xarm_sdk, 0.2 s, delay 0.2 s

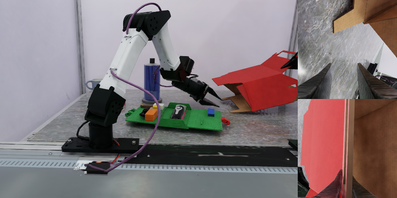R 405 -373 186, 83 41 -37, 0 -67 -74, 2. L 340 -90 47, 15 -88 -45, -1 -46 89, 25. Camera -551 157 300, 96 4 -26, 4 -100 0
right.set_servo_cartesian([405.3, -372.6, 186.2, -116.8, -34.2, -47.7])
right.set_gripper_position(24)
left.set_servo_cartesian([339.8, -89.7, 46.9, 117.0, -4.2, 7.4])
left.set_gripper_position(251)

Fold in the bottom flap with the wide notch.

right.set_servo_cartesian([404.4, -345.3, 202.2, -129.0, -41.8, -39.5])
right.set_gripper_position(0)
left.set_servo_cartesian([338.6, -88.3, 49.9, 117.1, -4.3, 6.9])
left.set_gripper_position(256)
